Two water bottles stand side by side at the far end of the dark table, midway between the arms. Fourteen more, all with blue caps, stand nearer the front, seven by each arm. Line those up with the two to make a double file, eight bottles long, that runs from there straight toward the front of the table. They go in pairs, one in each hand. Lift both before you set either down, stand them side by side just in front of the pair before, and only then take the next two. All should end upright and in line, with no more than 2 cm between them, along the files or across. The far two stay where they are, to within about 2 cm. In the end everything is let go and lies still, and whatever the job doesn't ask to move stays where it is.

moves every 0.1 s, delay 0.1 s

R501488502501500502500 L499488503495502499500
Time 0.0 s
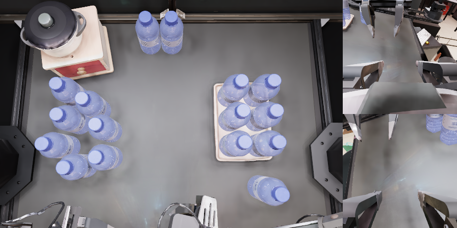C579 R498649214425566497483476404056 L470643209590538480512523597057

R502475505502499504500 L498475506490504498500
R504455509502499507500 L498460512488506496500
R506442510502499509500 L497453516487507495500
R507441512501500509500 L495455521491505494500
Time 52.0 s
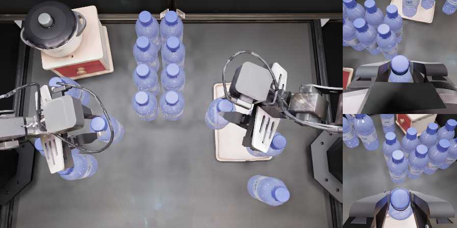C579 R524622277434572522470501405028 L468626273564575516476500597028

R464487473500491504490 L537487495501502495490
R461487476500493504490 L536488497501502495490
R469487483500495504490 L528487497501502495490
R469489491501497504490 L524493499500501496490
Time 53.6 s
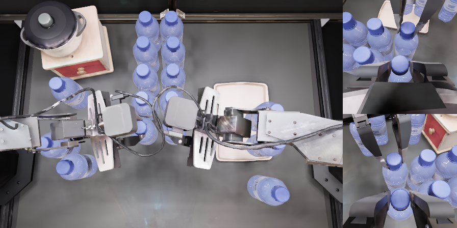C579 R500633271429569514481500402028 L486635272568572512482500598028

R504508500 L498508500
R505510501 L498509499500501500490
R505508500 L497508499
R506508500 L496508499
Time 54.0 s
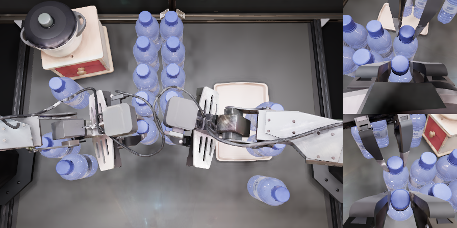C579 R499633271427567513483500402028 L487635273570570512483500599028

R506508500 L496508499
R506507500 L496508499
R506507500 L496508499
R506507500 L495508499
R507508500 L495508499
R507508500 L496508499
R507504500499500497529 L496504499499500503529
R506499500499500497529 L496499499499500503529
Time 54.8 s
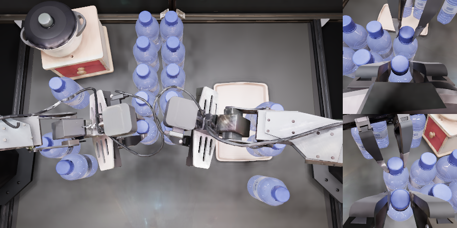C579 R499634271427568513483500402032 L486636273570571512483500599032

R509490499500500498524 L494491499500500502523
R509476499500500500505 L495479499500499499505
R514461498 L493465498
R518451497500501503500 L490456497501499497500
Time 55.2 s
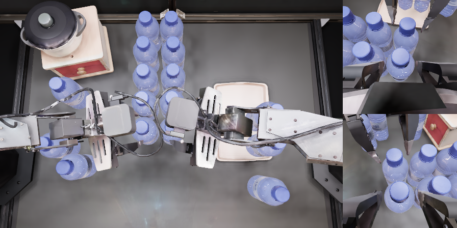C579 R503633271432572512483501401055 L483634272566574512482500598055

R527456496500502503500 L484458493500500497500
R534465494500502503500 L480463489500501497500
R527478494 L486474489500502497500
R531488492 L483483488500502498500
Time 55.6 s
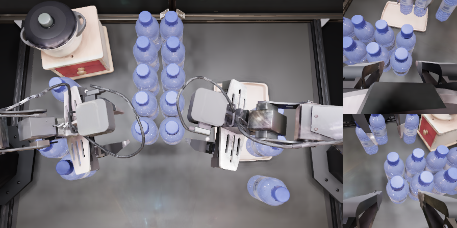C579 R512621270430570514480500402055 L477624271567573513482500598055

R537494490 L477490485
R543494489500500500500 L471492483500503499500
R544496489 L469495483500504499500
R544497490 L466497482500504499500
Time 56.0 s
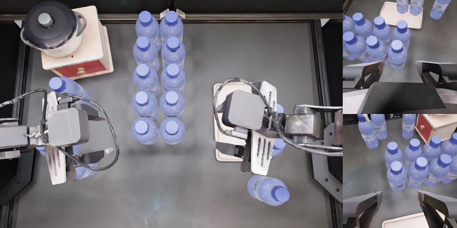C579 R525619268431570515479501402055 L468621267568573511484500599055

R544498490500500500500 L465498481500504499500
R530499492 L477499487
R530500492 L478499487500503500500
R535501492499501499500 L473499486500503500500
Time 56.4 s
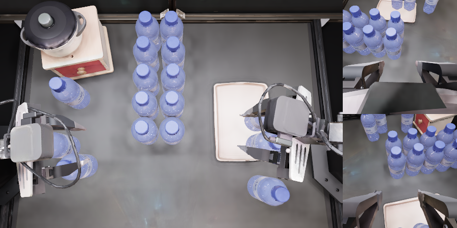C579 R537619266431570515479501402055 L458620263569572509487500599055

R542500491 L467499482500505500500
R529501493 L477500487500504501500
R530502493 L478501488500504500500
R533502492 L476501488500505500500
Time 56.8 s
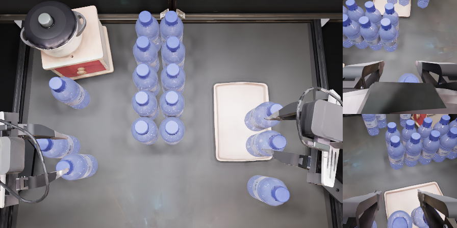C579 R548618264431570516478500403055 L449620258569572506491500600055

R535503492 L475501486500506500500
R526504494 L482502490500504500500
R520508495 L487507491500504501500
R518511496 L490510492500505501500
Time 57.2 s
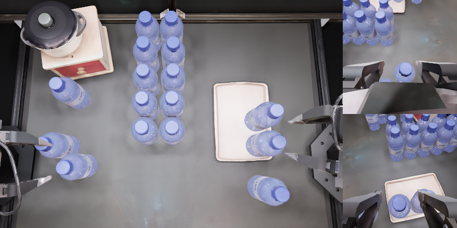C579 R558618262430570516478500403055 L442620255569572502497500600055

R516511496 L491511492500505501500
R512509497 L493508493500504500500
R506510497 L498507494500503500500
R502512498 L501507496
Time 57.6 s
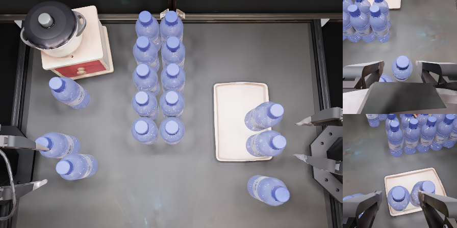C579 R562620262431570516478500403055 L440623253569572499501500600055

R499512498500498499500 L502507497
R498512499 L503509498500502500500
R498512500 L503510498
R499513501 L503509498
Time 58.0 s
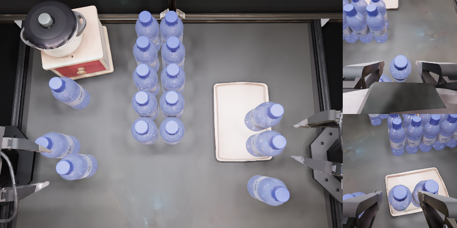C579 R561623261430570514480500402055 L441625252570571498502501600055

R500510500 L502507499
R500507500 L501505499
R501506500 L500504499
R501506500 L500503499
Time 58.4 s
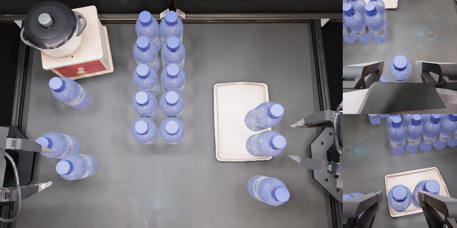C579 R561624261430570514480500402055 L441626252570571498502501600055

R501506500 L500503499
R501505500 L500503499
R501505500 L500503499
R501505500 L500503499
R501505500 L500503499
R501505500 L500503499
R501505500 L500502499
R501504500
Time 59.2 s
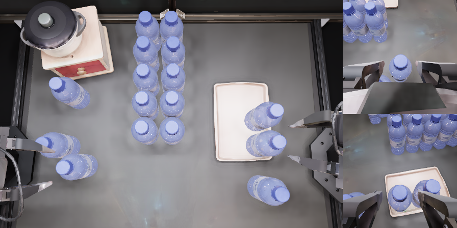C579 R561624261430570514480500402055 L441627252570572498502500600055

R501502500
hold
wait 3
R497507500 L504507500500501500500
R494512501500499500500 L506512500
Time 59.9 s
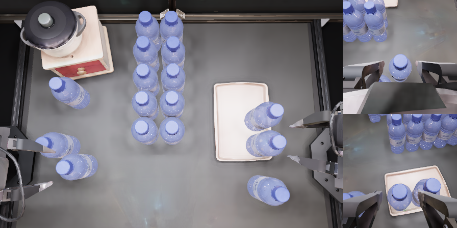C579 R561626261431571514480500402055 L441627252569572497503501600055

R493513501 L507514500500501500500
R494512502 L506512502
R496508501 L504508502
R497506500 L503507502
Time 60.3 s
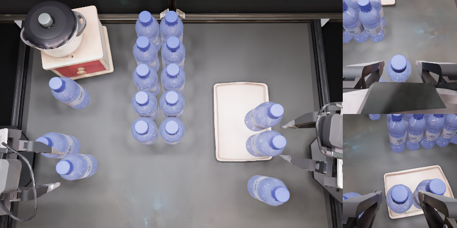C579 R559630262431571514481500402055 L443632251569572496505501600055

R497506500 L503507502
R496507501500499500500 L504507502
R496507501 L504507502
R496507501 L504507502501500500500
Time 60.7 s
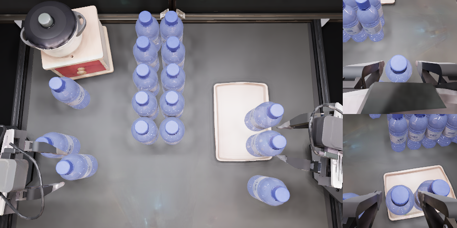C579 R557632262431571513481500402055 L445634251569572496505501600055

R497504500 L502504503
R499502500 L501502503
L500500502
L500501502
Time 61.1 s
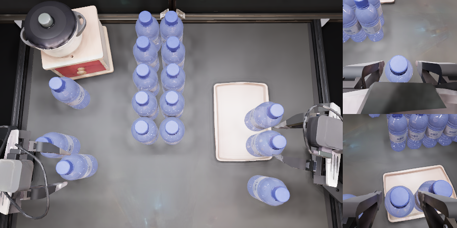C579 R557634262431571513481500402055 L445635251569573496505500600055

L500501502
hold
hold
L499500502
L499500502
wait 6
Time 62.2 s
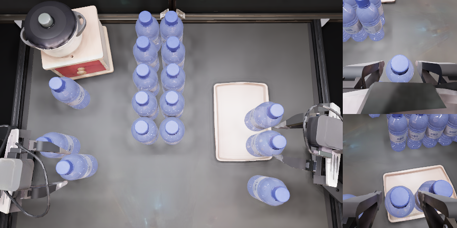C579 R557634262431571513481500402055 L445635252569573497505500600055

hold
hold
R500500500500499500460 L501500500500500500460
R500500500500500500460 L500500500500500500460
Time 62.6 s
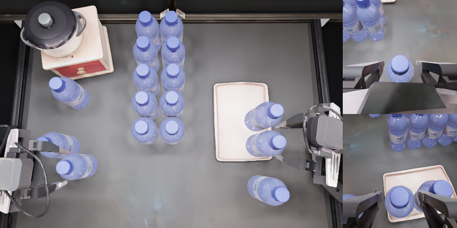C579 R557634262431571513482500402042 L445635252569572497505500600042

R500500500500500500460 L500500500500500500460
R500499500500500500472 L501500500500500500472
R500499499500500501473 L500500500500500500472
R500500500500500500473 L500500500500500500472
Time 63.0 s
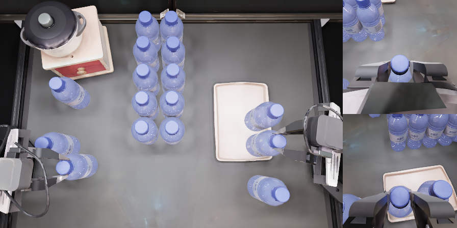C579 R557634262431571513481500402028 L445635252569572497505500600028

R497488500 L503491500
R494477500 L506482500
R490464499 L508471500
R485454497 L512461500499499498490
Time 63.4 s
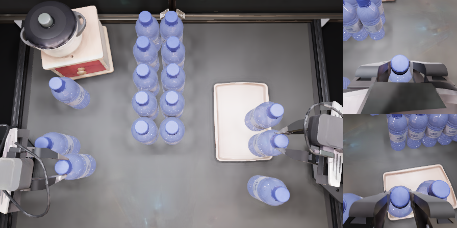C579 R557630262433573513481500402028 L445633252567574497505500600028

R474461493500496503490 L519463501499498497490
R466472489501494503490 L525468502500497497490
R459482488500494503490 L531478503500497497490
R455486487500494503490 L534484503500497497490
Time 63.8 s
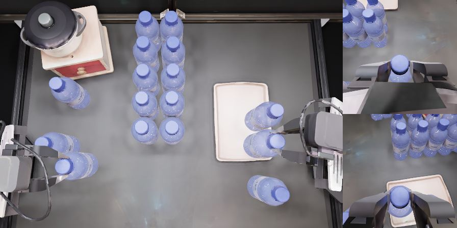C579 R548622260433573511485501401028 L451625252567574499502500600028

R453488487500495503490 L537487504500497497490
R467488490500496504490 L527488502500498496490
R467488489500496504490 L528488502500498496490
R461487489500497504490 L534487503499498496490
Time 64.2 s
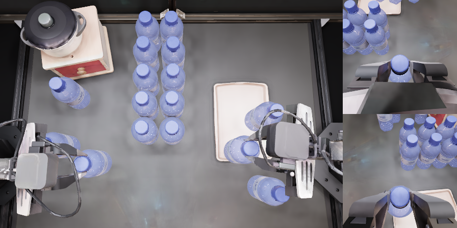C579 R536623258433574508489500401028 L459625253566575501500499600028

R454486487500496504490 L540487504499498496490
R466486489500497505490 L530487503500498496490
R466486491500498505490 L529486502500498496490
R461486491500498505490 L532486501500498495490
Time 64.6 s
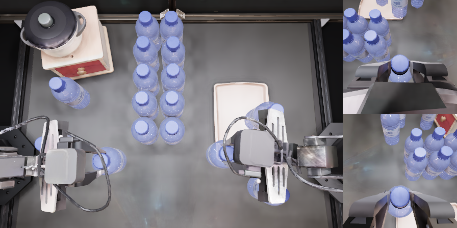C579 R525623256433574506492501400028 L469626255566575502497500600028

R454485490500498505490 L537486502500498495490
R466484492500498505490 L528485502500499495490
R466486494500499504490 L525490502500499495490
R460487496500500504490 L526494502500499495490
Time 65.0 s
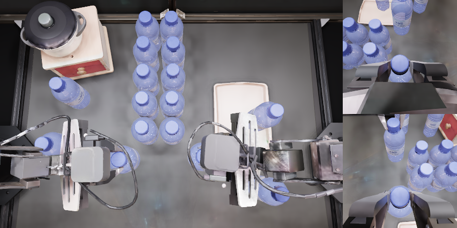C579 R513623255433574506493501400028 L477627255566575503495499600028

R464487497500500505490 L524493502500499495490
R472498498500500505490 L519501501499500495490
R478505499499500505490 L515508501499501495490
R483503499499500505490 L511506500500501496490
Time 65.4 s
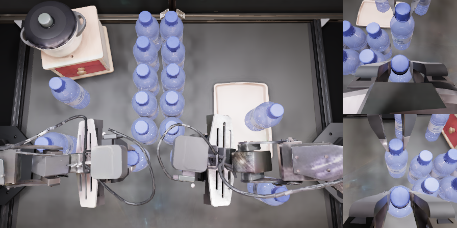C579 R504628255433574506492501400028 L483631256567574503495500600028

R489502499500499505490 L506507499500501497490
R493502499500498505490 L504505499500501497490
R496505499500498504490 L503504499500502497490
R496504500500499503490 L503502500
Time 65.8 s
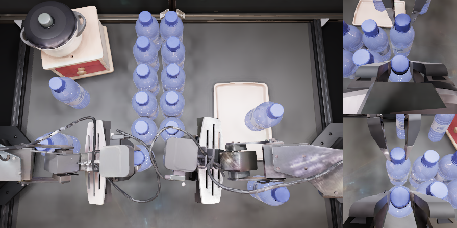C579 R502633255432573505494500400028 L484635256567574502497500600028

R496498500500499503490 L502500500
R497498499500499503490 L501502499
R499501499 L500504499
R500503499499499502490 L500506499500501500490
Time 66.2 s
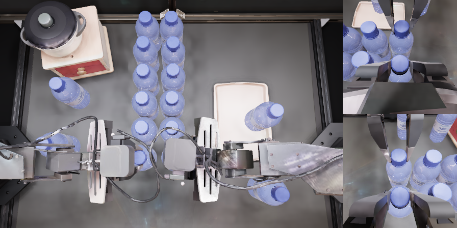C579 R501634255430571504495501400028 L485635256569572502498500600028

R501507499 L499508499
R501508499 L499510499
R502508499 L498509500
R503507499 L497509499
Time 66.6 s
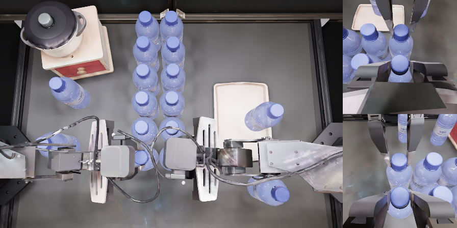C579 R500634255428569503496500400028 L486635256571571501498500600028

R504507499 L496509499
R505507499 L496509500
R505507499 L496509499
R504507499 L496509499
R505506499 L496509499
R505507499 L496509499
R505503499500499497529 L496504499499501502529
R505499499500499497529 L496500499499501502529
R507490499500500498523 L494491499499500502523
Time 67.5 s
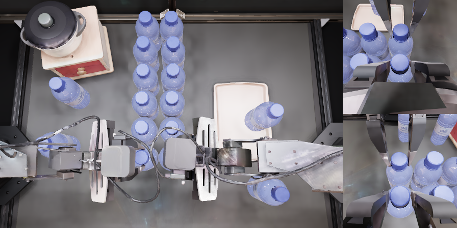C579 R501637255430572503496500400051 L485637256569573501499500600051

R506474499500500501505 L494479499500499500505
R511460498 L490463499
R515448497500500504500 L488453499
R523451493500500505500 L480456499499499497500
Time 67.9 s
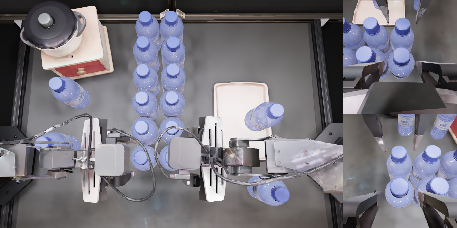C579 R506630255432574503496501400055 L480631257566575502498500600055

R531461490500499504500 L474463500
R524475489500498503500 L482475499
R527486487500498502500 L478486501500499498500
R533492486500497501500 L471494503500498500500
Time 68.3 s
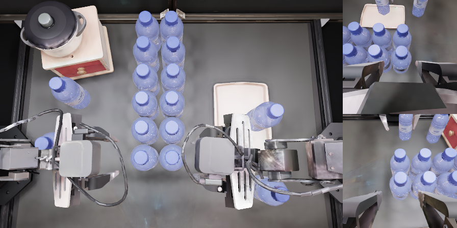C579 R514621253431572503496501400055 L473622257568574502497500600055

R539492484500497502500 L465495504
R540493484499496502500 L463496505500497500500
R541494484499496502500 L462497504500496500500
R541494485500496501500 L461498504500496500500
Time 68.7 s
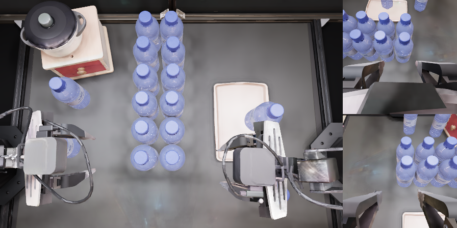C579 R528620249430571501499500400055 L460620259568574504494500600055

R529496488500496501500 L473499502
R529497488500496500500 L473499502500498500500
R534498488500495500500 L469499503500497501500
R539497485500494501500 L463499504500496501500
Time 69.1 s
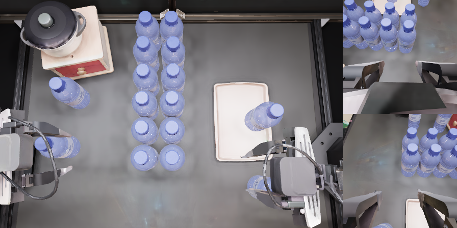C579 R539619245430571498503500400055 L449620260567574506491500600055

R528498489500496501500 L474500503
R529499489500495500500 L474500503500497500500
R533499488500494500500 L470500504500496500500
R535499487500493500500 L468500504500495500500
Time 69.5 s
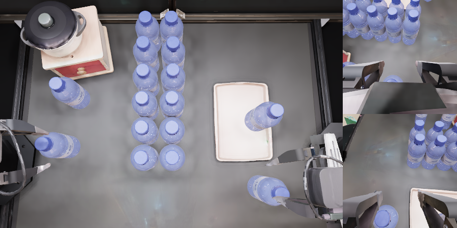C579 R551619242429570494509500400055 L438620262567574509486500599055

R525499490500495500500 L477501502500497501500
R519505492500495500500 L482505501500498501500
R516508492500494500500 L484508502
R515508491500493500500 L486509502500498500500
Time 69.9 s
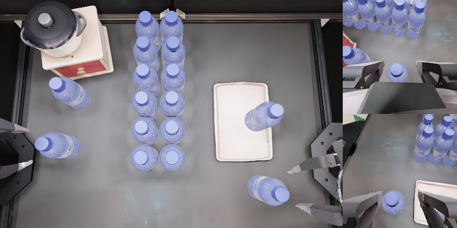C579 R559620239429570489515500401055 L431621263566574512482500598055

R512506492501494500500 L490507502
R505507494500496500500 L495508501
R501508495500497500500 L499508501
R498508496 L501509501
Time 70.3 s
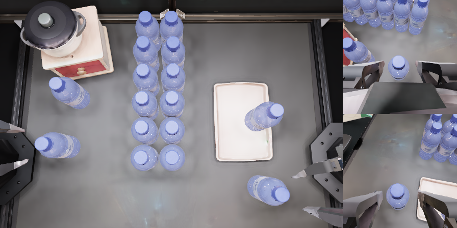C579 R561622237430570485520500402056 L428623263566574513481501598055

R497508497500498499500 L502509501
R497509497 L502508501500499501500
R497509498 L502507501
R498506498 L502506501
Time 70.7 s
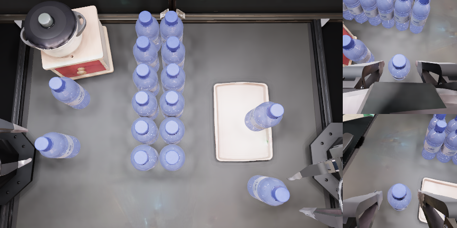C579 R560625236430570484522500402056 L428626264566574513480500598055

R499503498 L501504500
R499502499 L501502500
R499502499
R499502499
R500502499
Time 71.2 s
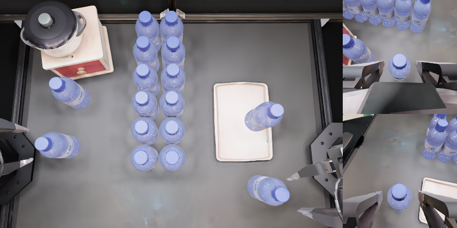C579 R560625236430570484522500402056 L429626264566574513479501598055

hold
hold
hold
hold
hold
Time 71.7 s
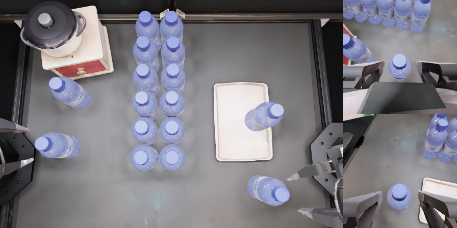C579 R560625236431570484522500402056 L429627264565575513480500598055

hold
hold
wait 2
R497506499500499501500 L503506501
R494512498 L506512501
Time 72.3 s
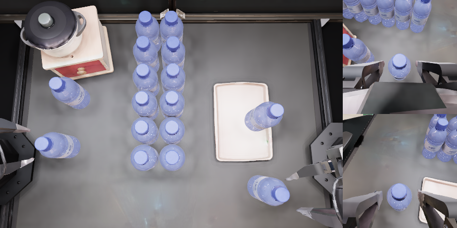C579 R560626236431570484522500403056 L429627264565575513480500598055

R493514498500498500500 L507514501
R494513499 L506512501
R496508501 L504508501
R497506500 L503507500
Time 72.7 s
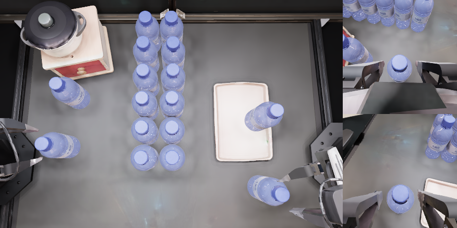C579 R558631235431571483524500403056 L431632265565575514479500598055

R496506501 L503507500
R496508500 L503507500
R496507501 L503507501
R496507500 L503507500
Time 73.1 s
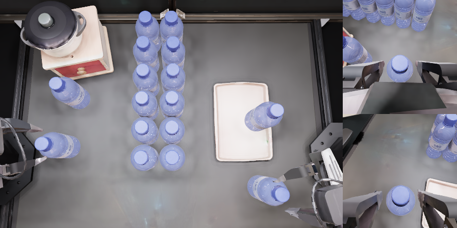C579 R557633234431571482525500403056 L432634265565575514480500598055

R497504501 L502505500
R499502501 L501503499
R499500502
R499499502
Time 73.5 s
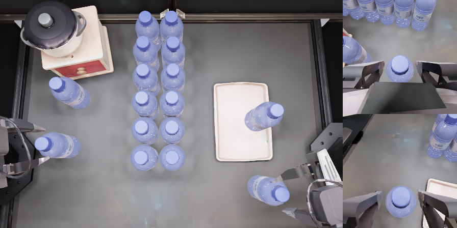C579 R556634234431571482525500403056 L433635265565575514480500598055

R500500502
hold
hold
R499500501500499501460 L500500499500501499460
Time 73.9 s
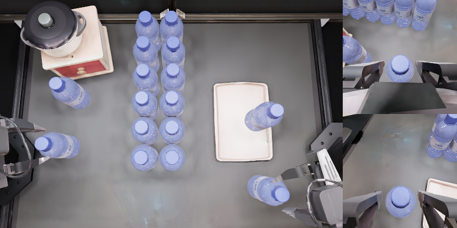C579 R556634234431571482525500403056 L433636265565575514479500598055

R499499501500499501460 L500499500500501499460
R499500502500500500460 L500499500500501500460
R499499501500501500472 L500498500500500499472
R500499501500501500473 L500498500500500499472
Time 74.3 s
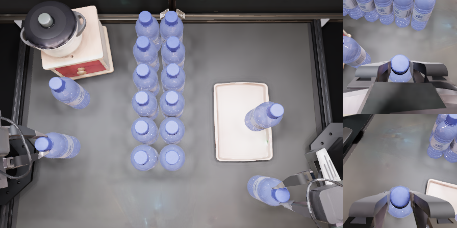C579 R556634234431570482525500403028 L433636265565575513480500598028

R500500501500500500473 L500499501500500499472
R497488500 L503487501
R495477499 L505476501
R490466499500502501490 L510464497500502499490
